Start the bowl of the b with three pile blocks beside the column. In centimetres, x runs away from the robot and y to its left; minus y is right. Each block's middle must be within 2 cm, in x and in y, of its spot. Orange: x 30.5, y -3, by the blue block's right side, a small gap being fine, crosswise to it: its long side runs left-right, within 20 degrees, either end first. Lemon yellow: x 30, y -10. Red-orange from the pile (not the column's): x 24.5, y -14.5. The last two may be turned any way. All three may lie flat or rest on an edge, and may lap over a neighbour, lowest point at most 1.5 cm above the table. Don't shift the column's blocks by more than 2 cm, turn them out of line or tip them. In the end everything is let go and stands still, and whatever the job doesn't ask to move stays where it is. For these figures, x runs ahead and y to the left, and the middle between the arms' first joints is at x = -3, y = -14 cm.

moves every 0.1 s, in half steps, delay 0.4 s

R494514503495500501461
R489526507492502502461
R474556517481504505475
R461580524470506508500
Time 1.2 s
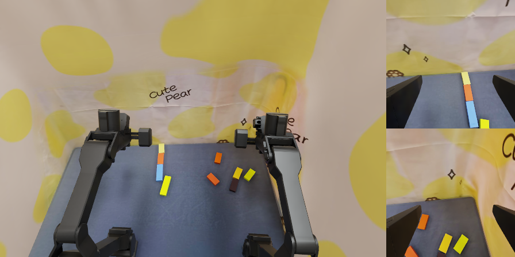C551 R558650362506564577600500492086 L442650366504565576600499496085

R448606530462508510510
R444614532459508511500
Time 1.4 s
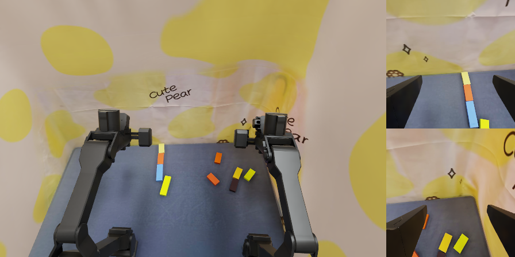C551 R558651362506565575600500492061 L442650366504565576600499496085

R441620535457508510500
R442620536457510507500
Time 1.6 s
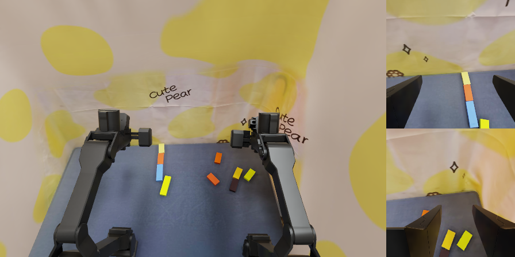C551 R555657364505571570600502491043 L442650366504565576600499496085

R441618535457510507500
R444614532458510505500
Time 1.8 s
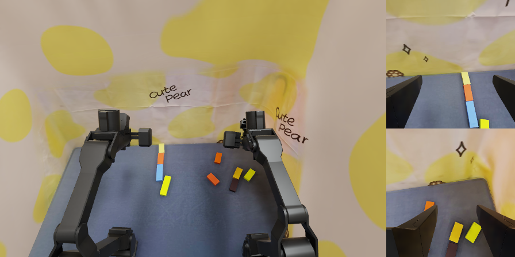C551 R550668367505580559599503488046 L442650366504565576600499496085

R452598528465508505500
R461580524472508505500
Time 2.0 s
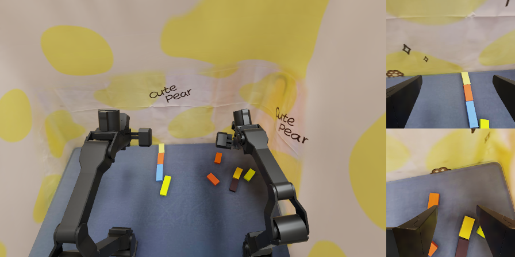C551 R544681370504589546599504484046 L442650366504565576600499496085

R472552516480506502500
R482534511487504502500
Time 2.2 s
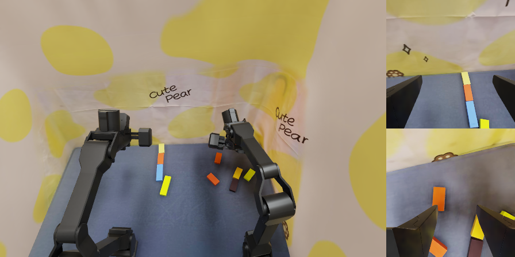C551 R538693373504595532598503480046 L442650366504565576600499496085

R492512507
R496504502
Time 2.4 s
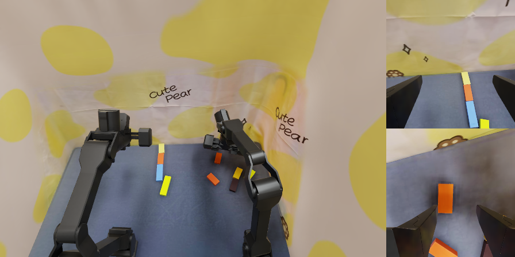C551 R534702376503598520597501477046 L442650366504565576600499496085

hold
hold
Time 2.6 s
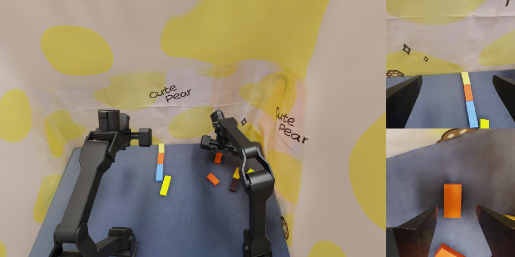C551 R531707377503599514597501475046 L442650366504565576600499496085

hold
R499510497
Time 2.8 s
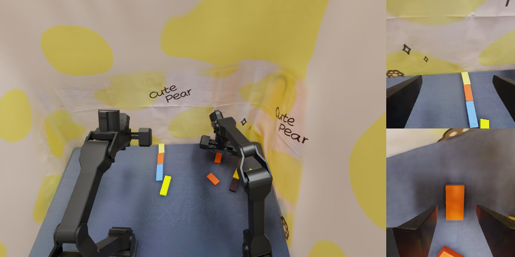C551 R531709377503599512597500474046 L442650366504565576600499496085

R499520495
R498534496
R498542499
R500540500
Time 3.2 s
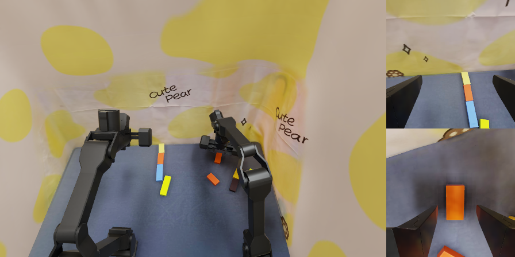C551 R531709377503599512597500474046 L442650366504565576600499496085

R500532500
R500520500
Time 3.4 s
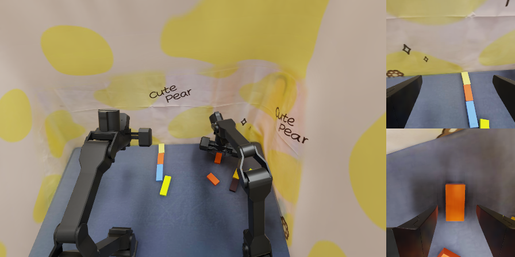C551 R530711377503599513597501474046 L442650366504565576600499496085

R500514500
R500508500498498499470
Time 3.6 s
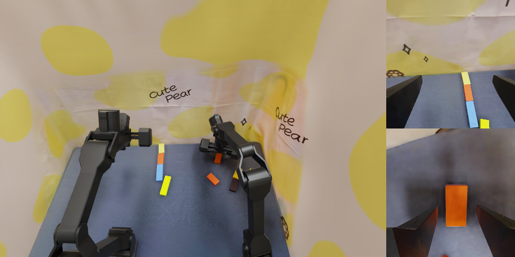C551 R530715377503599513597501474046 L442650366504565576600499496085

R500504500498498499470
R500502500500500500482
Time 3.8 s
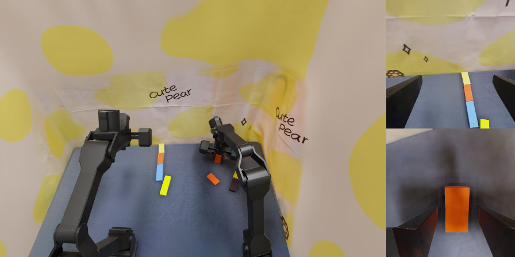C551 R530718377503599513597501474046 L442650366504565576600499496085

R498500499500500500494
R500500500500500500494
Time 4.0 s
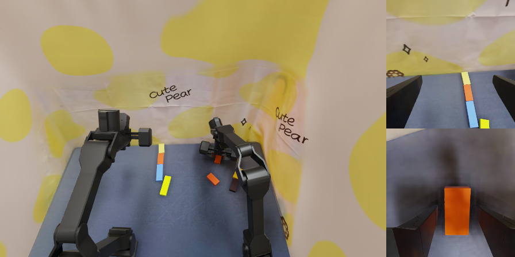C551 R530719377503599512597501474040 L442650366504565576600499496085

R500500500500500500493
hold
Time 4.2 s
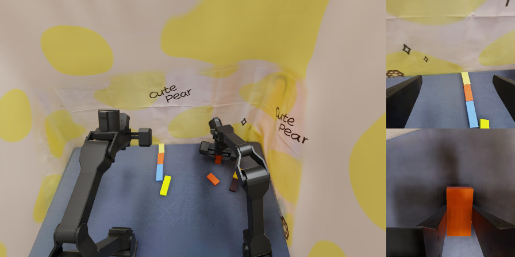C551 R530719377503599512597500475023 L442650366504565576600499496085

hold
R500486500500500500504
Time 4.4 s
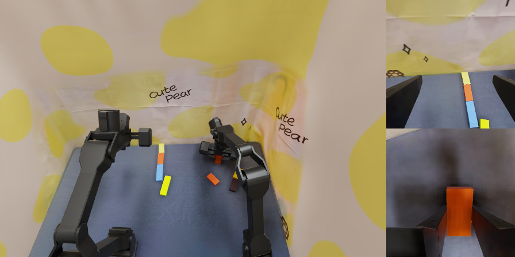C551 R530719377503599512597500475023 L442650366504565576600499496085

R500472500
R484450495500488500490
R468438491498474499490
R441452482497448498504
R420472479497428498500
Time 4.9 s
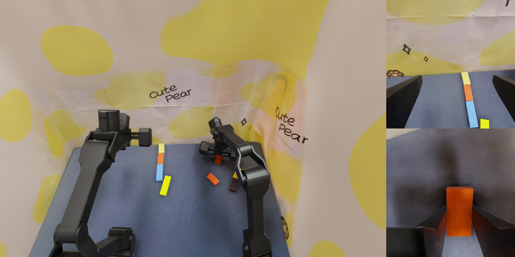C551 R530718377503599512597500475023 L442650366504565576600499496085

R410490476495418497500
R410496476497416498500
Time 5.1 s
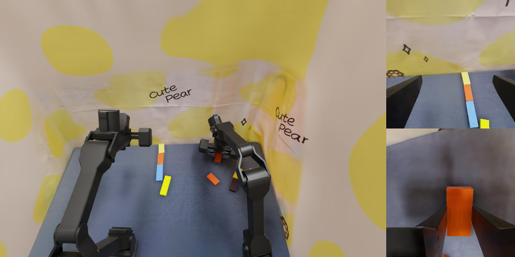C551 R530715377503599512597500476023 L442650366504565576600499496085

R410498476498416499490
R410500476498418499490
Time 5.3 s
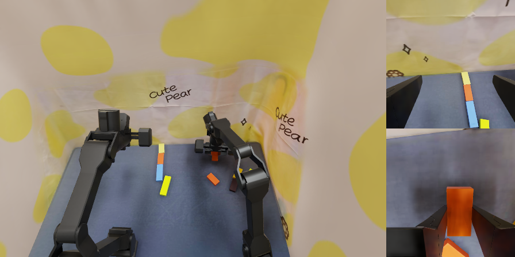C551 R525709375502599511600499491023 L442650366504565576600499496085

R410498476500418500504
R410498476500418500500
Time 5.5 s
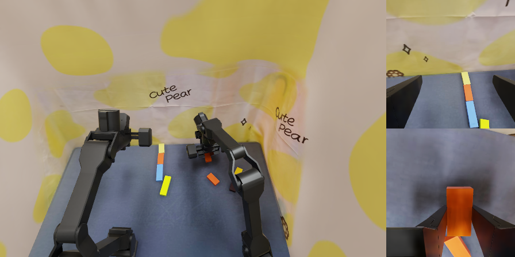C551 R513708372498600509596499528023 L442650366504565576600499496085

R412500477502420501500
R415502476502422504500
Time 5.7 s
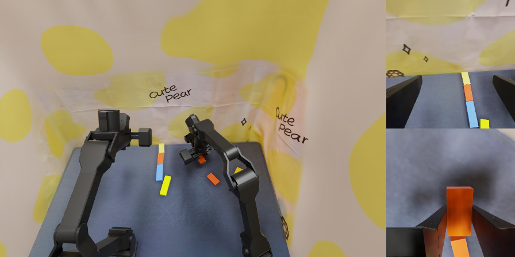C551 R506708370497600507588499548023 L442650366504565576600499496085

R422508478502430504490
R432514482503436502490
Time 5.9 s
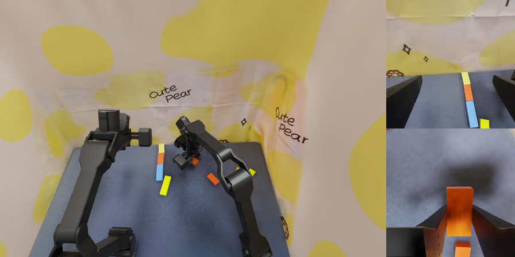C551 R495708367494600505565500576023 L442650366504565576600499496085

R450524487503448502504
R463532492503456502500
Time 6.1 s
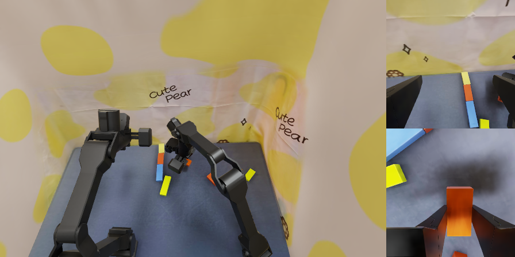C551 R486708365492600503542500591023 L442650366504565576600499496085

R474540497502476501500
R480542498500492500500
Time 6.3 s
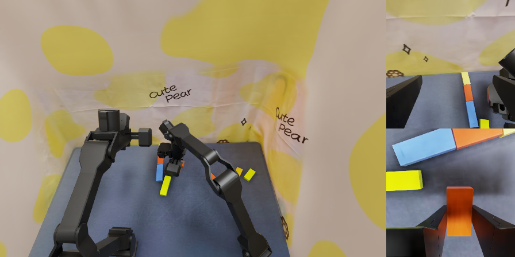C551 R479709363490599502519500598023 L442650366504565576600499496085

R487532499499500502490
R491520499
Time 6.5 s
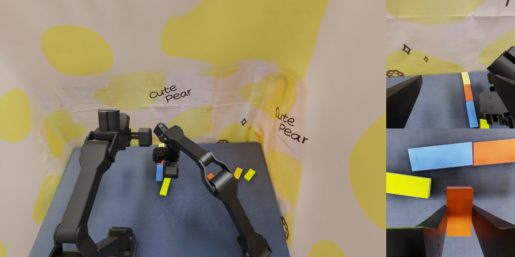C551 R474712361489599500501500600023 L442650366504565576600499496085

R496508500500502500504
hold
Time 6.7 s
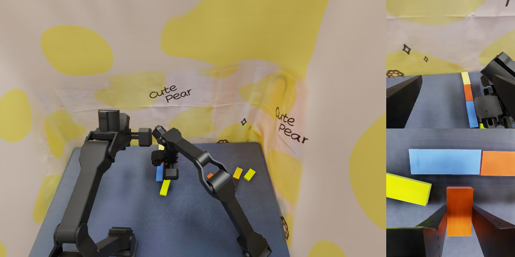C551 R472716361488599500494499600023 L442650366504565576600499496085

hold
hold
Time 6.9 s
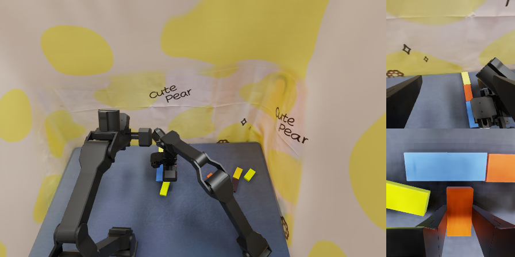C551 R470719361488599500494500600023 L442650366504565576600499496085

R502500501500500500490
R500500500500500500517
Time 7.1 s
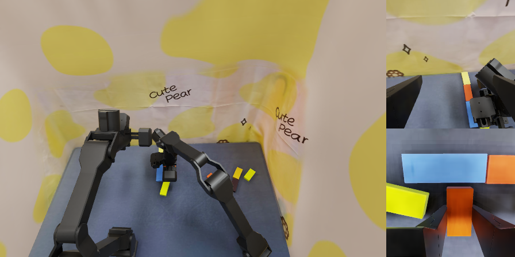C551 R470719361488599500494500600023 L442650366504565576600499496085

R500500500500500500518
R500486500500500500513
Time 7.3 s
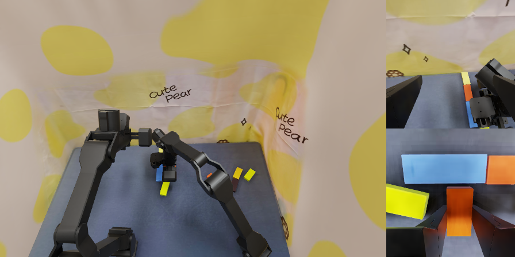C551 R470719361488599500495500600023 L442650366504565576600499496085

R502470501
R521448496500504500535
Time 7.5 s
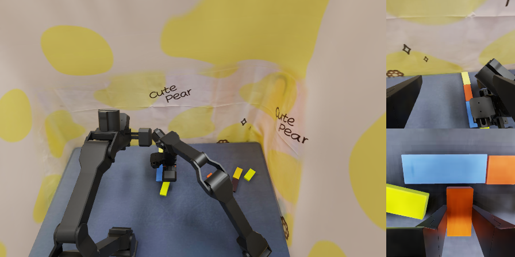C551 R470719361488599500495500600025 L442650366504565576600499496085

R540432495498508499537
R585450493498518496524
